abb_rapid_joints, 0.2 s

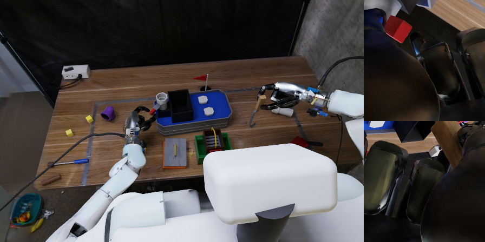R joints -82 -46 40 -132 17 -8 50, 399 -211 336, -6 91 -40, -100 -5 4, 15, tips 38 -145 240, 38 -168 240, 32 -137 143, 51 -142 133, 63 -144 118. L joints 68 52 22 -123 -16 22 33, 554 196 146, 58 -69 -44, 73 68 -11, 31, tips -42 145 235, -42 185 235, -17 148 143, 1 155 132, 19 160 122. Camera -149 142 1039, 58 -7 -81, -12 -99 0
T_ROB_R: MoveAbsJ [-81.6,-45.7,40.4,-132.3,16.9,-7.9,50.3], vmax, fine, tool0;
T_ROB_R: g_MoveTo 14.8;
T_ROB_R: Set_thumb [37.9,-144.8,239.9];
T_ROB_R: Set_index [38.4,-168.4,240.3];
T_ROB_R: Set_middle [31.6,-137.2,143.4];
T_ROB_R: Set_ring [50.8,-141.5,132.6];
T_ROB_R: Set_little [62.5,-143.7,118.3];
T_ROB_L: MoveAbsJ [68.4,52.4,21.8,-123.0,-15.9,21.9,32.7], vmax, fine, tool0;
T_ROB_L: g_MoveTo 31.1;
T_ROB_L: Set_thumb [-42.3,144.9,234.9];
T_ROB_L: Set_index [-42.2,184.9,234.6];
T_ROB_L: Set_middle [-17.1,148.3,143.2];
T_ROB_L: Set_ring [0.9,155.3,131.8];
T_ROB_L: Set_little [18.8,160.2,121.8];

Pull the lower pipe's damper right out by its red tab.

T_ROB_R: g_MoveTo 0.0;
T_ROB_R: Set_thumb [38.0,-144.7,240.0];
T_ROB_L: MoveAbsJ [70.8,54.3,19.5,-124.4,-17.3,21.2,32.9], vmax, fine, tool0;
T_ROB_L: g_MoveTo 33.8;
T_ROB_L: Set_thumb [-42.2,145.0,234.9];
T_ROB_L: Set_index [-42.1,184.7,234.6];
